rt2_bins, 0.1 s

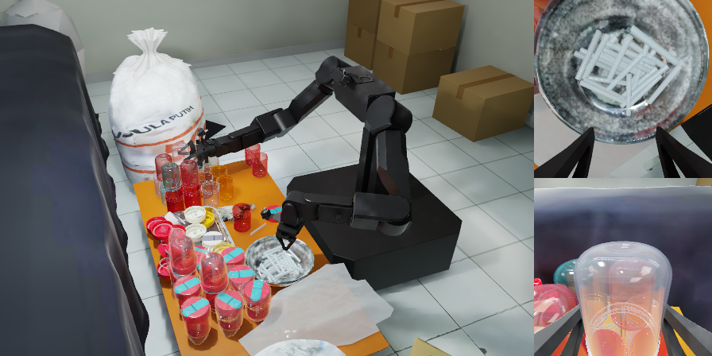R 647 -266 191, 99 12 -2, 12 -99 1, 69. L 415 318 140, 5 -4 -100, -68 -73 -1, 59. Camera 920 1478 1268, -28 -77 -56, -94 35 0

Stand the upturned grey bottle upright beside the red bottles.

0 128 128 127 128 128 128 107 128 128 128 128 128 128 104
